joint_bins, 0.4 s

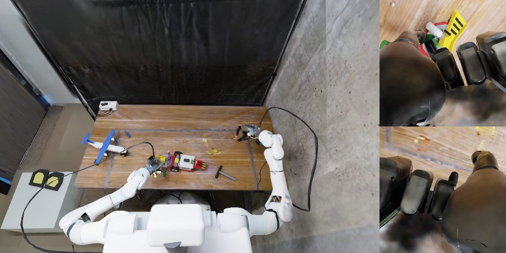R joints -49 -59 13 -102 -14 0 56, 553 -376 247, -4 34 -94, -98 16 10, 34, tips -29 -139 239, -27 -183 241, -7 -144 142, 13 -146 138, 32 -150 128. L joints 62 68 30 -147 55 28 -44, 391 147 99, 2 7 -100, 98 -18 1, 3, tips -27 162 226, -30 173 227, -12 152 144, 5 158 133, 24 162 123. Camera -106 -29 1373, 55 -2 -83, -2 -100 2

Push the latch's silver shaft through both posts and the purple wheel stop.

128 128 128 128 128 128 128 98 128 128 128 128 128 128 128 128 128 128 128 128 128 128 128 125 123 134 137 132 122 132 0 128 128 128 128 128 128 128 128 128 128 128 128 128 128 128
